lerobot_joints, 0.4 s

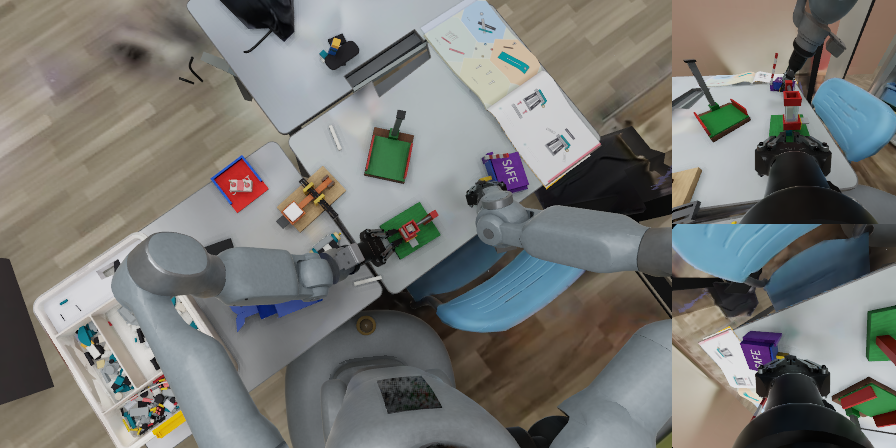R joints 38 42 -112 105 -60 7 -46, 493 -304 25, 47 -17 -87, -11 96 -25, 0. L joints 157 64 -68 -102 -76 -21 -17, 381 -93 26, 31 -79 -54, -93 -37 1, 16. Camera 257 85 1165, 14 -2 -99, -10 -100 0
{"right_j1.pos": 37.6, "right_j2.pos": 42.3, "right_j3.pos": -111.7, "right_j4.pos": 104.9, "right_j5.pos": -59.7, "right_j6.pos": 6.6, "right_j7.pos": -46.5, "right_grip.pos": 0, "left_j1.pos": 157.3, "left_j2.pos": 64.1, "left_j3.pos": -67.7, "left_j4.pos": -101.6, "left_j5.pos": -75.6, "left_j6.pos": -21.3, "left_j7.pos": -17.1, "left_grip.pos": 16}

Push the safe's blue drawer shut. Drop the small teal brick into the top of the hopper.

{"right_j1.pos": 37.9, "right_j2.pos": 42.1, "right_j3.pos": -111.7, "right_j4.pos": 104.8, "right_j5.pos": -59.8, "right_j6.pos": 6.7, "right_j7.pos": -46.3, "right_grip.pos": 0, "left_j1.pos": 153.3, "left_j2.pos": 60.0, "left_j3.pos": -63.2, "left_j4.pos": -106.3, "left_j5.pos": -73.4, "left_j6.pos": -23.2, "left_j7.pos": -17.5, "left_grip.pos": 0}
